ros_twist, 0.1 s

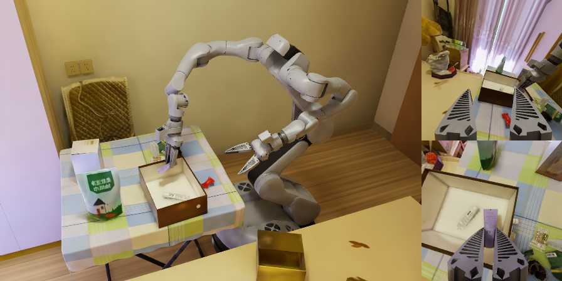R 589 10 122, 21 13 -97, 28 -96 -7, 26. L 345 247 237, 94 -3 -34, 8 -95 30, 119. Camera 910 1480 1286, -29 -77 -56, -94 35 0

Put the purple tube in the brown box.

right_twist: {linear: {x: -0.014, y: 0.054, z: -0.130}, angular: {x: 0.04, y: -0.07, z: 0.44}}
right_gripper: {position: 0.021}
left_twist: {linear: {x: 0.000, y: 0.000, z: 0.000}, angular: {x: 0.00, y: 0.00, z: 0.00}}
left_gripper: {position: 0.119}
